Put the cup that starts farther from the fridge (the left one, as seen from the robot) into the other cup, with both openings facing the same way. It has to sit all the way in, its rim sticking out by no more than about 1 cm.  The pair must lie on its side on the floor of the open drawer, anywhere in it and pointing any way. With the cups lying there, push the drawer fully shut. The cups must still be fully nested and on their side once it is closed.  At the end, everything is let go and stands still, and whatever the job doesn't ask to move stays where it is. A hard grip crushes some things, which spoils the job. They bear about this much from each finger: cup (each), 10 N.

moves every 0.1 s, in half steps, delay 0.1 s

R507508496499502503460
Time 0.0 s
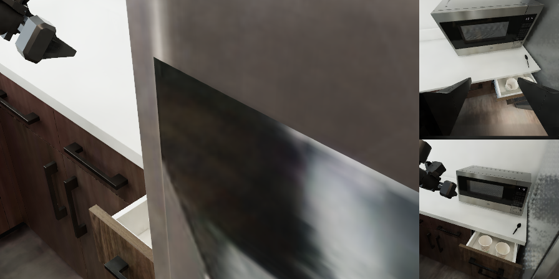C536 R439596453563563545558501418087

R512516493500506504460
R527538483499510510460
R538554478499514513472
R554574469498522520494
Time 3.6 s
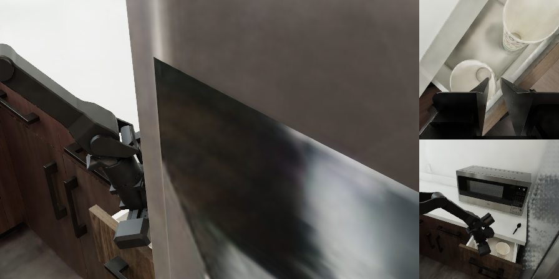C536 R475681426530595508492510401021

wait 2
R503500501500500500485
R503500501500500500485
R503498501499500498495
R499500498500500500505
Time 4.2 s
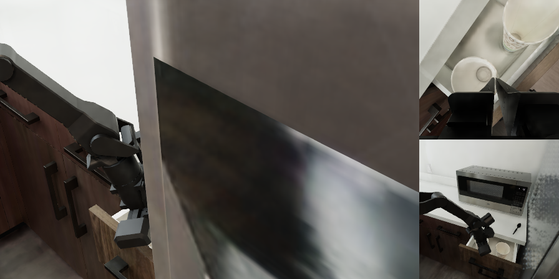C536 R476680427530595508492511401002

hold
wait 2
R498488501
R498474501
R498446501
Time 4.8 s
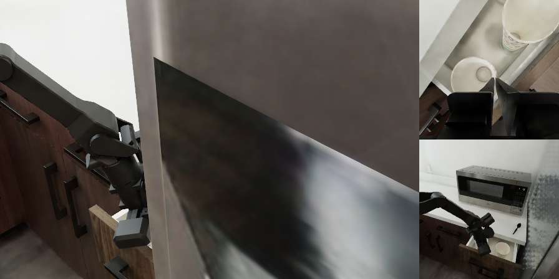C536 R475679426530595507492510401002

R498422501
R499408498
R498408497
R506412491
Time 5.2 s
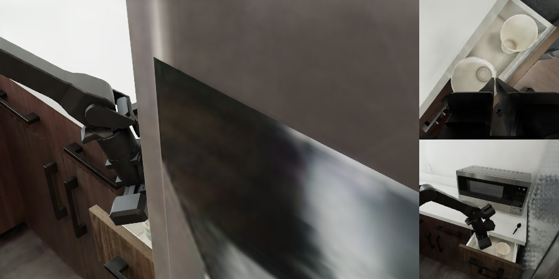C536 R475662427530595508492510401002

R510416486
R509438487
R508458490
R504482495
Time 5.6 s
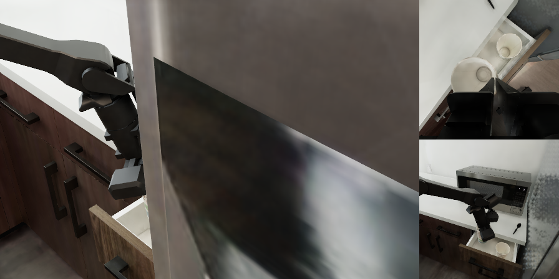C536 R478649424530595507491510401002

R502494499
hold
hold
R508500490
R517498482
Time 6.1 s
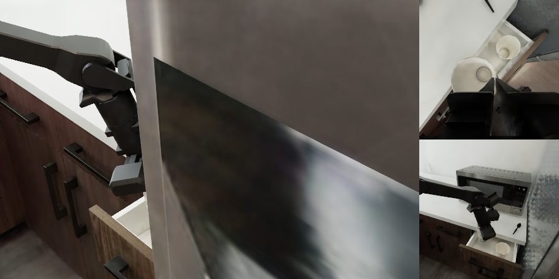C536 R478649424530595508492511401002

R537496460500504500500
R551496446500506500500
R559496437500508500500
R560498434500508500500
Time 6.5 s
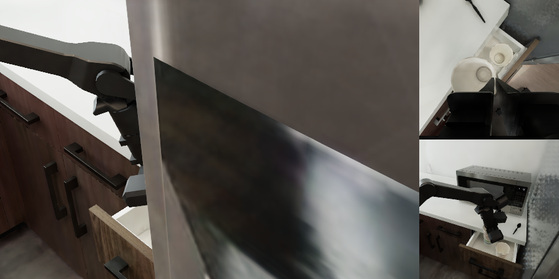C536 R487648414530595507488511401002

R559496437500506500500
R555496442500504500500
R543510452500504500500
R534524464502504499500
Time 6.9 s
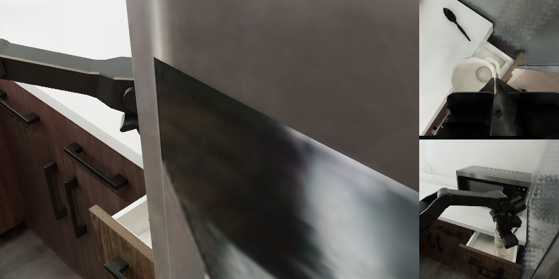C536 R498648402530595506484511402002

R519546481
R509556492
R504566500
R503572501
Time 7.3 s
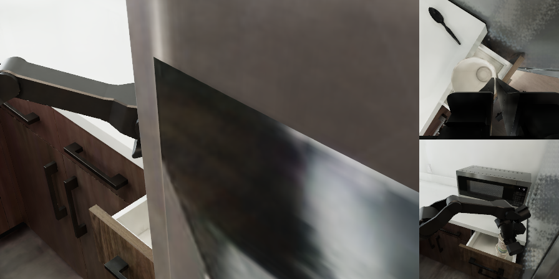C536 R500659400530595506483512402002

R501562502
R502552499
R502542499
R502538499
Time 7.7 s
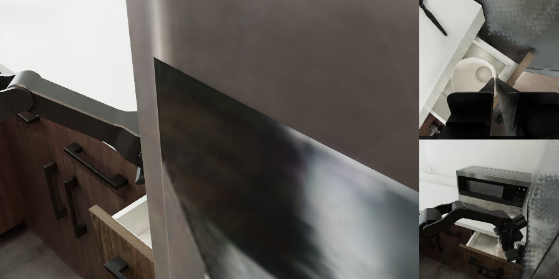C536 R500670400530595506483512402002

R501532502
R501528502
R500518500
R498506501
